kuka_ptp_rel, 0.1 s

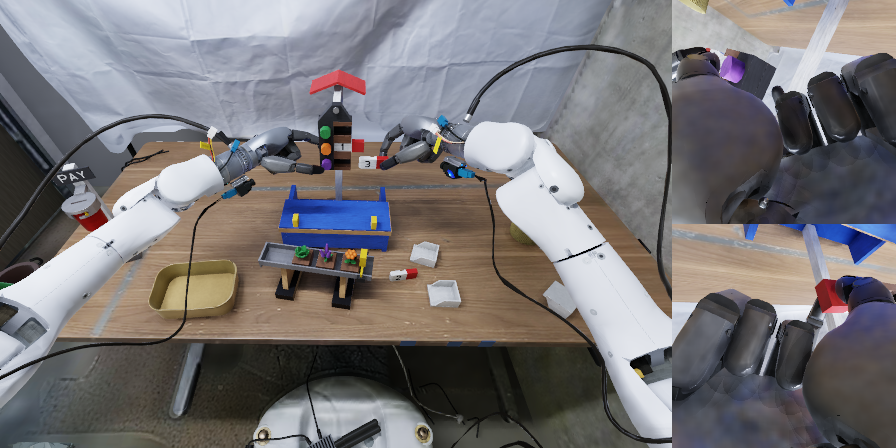R joints -43 -27 -15 -112 -33 -18 39, 601 -62 216, 4 49 -87, -99 13 2, 10, tips -64 -155 216, -64 -173 217, -31 -144 124, -10 -148 122, 4 -150 110. L joints 32 39 32 -81 -2 -20 -15, 603 75 213, -1 -86 -50, 100 -1 0, 60, tips -59 127 229, -57 198 230, -23 143 133, -4 147 129, 10 155 118. Camera 42 15 612, 69 3 -73, 3 -100 -1

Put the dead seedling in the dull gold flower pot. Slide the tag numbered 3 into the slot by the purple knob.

R: PTP_REL {A1 0.17, A2 0.20, A3 -0.31, A4 -0.04, A5 -0.20, A6 -0.31, A7 0.07}
R: GRIP(0.0)
L: PTP_REL {A1 -0.02, A2 -0.16, A3 0.12, A4 -0.36, A5 0.14, A6 0.45, A7 0.12}
L: GRIP(61.9)
